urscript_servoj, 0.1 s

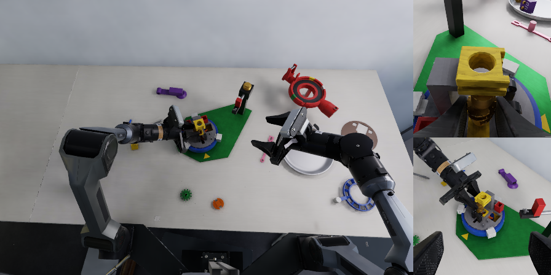R joints 0 71 -47 67 51 -91, 283 -115 278, 42 76 -50, 87 -49 -1, 79. L joints -7 121 -51 80 -52 -32, 377 90 78, 32 -81 -49, -93 -37 1, 25. Camera -17 24 871, 42 2 -91, 5 -100 0
servoj([0.0082, 1.2474, -0.8254, 1.1655, 0.8954, -1.5797]) # right
rq_move(53) # right
servoj([-0.1171, 2.1033, -0.8974, 1.3919, -0.9124, -0.5510]) # left
rq_move(191) # left

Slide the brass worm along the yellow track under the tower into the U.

rq_move(52) # right
servoj([-0.1184, 2.1039, -0.9009, 1.3886, -0.9020, -0.5634]) # left
rq_move(221) # left
